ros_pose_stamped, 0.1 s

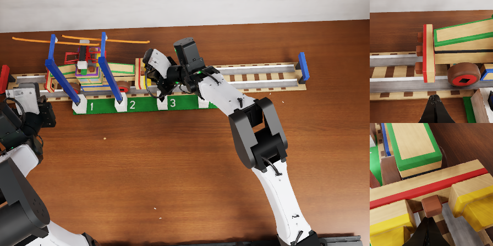R 530 121 52, 26 82 -51, 95 -32 -3, 0. L 440 417 102, 88 -1 -47, 0 -100 1, 0. Camera 29 22 899, 37 -1 -93, -4 -100 0
right_pose: {position: {x: 0.5300, y: 0.1207, z: 0.0522}, orientation: {x: -0.711, y: -0.500, z: -0.394, w: 0.299}}
right_gripper: {position: 0.0000}
left_pose: {position: {x: 0.4398, y: 0.4170, z: 0.1019}, orientation: {x: 0.858, y: 0.000, z: 0.514, w: 0.003}}
left_gripper: {position: 0.0000}

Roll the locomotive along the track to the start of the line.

right_pose: {position: {x: 0.5381, y: 0.1355, z: 0.0631}, orientation: {x: -0.712, y: -0.495, z: -0.407, w: 0.287}}
left_pose: {position: {x: 0.4398, y: 0.4170, z: 0.1019}, orientation: {x: 0.857, y: 0.000, z: 0.515, w: 0.003}}
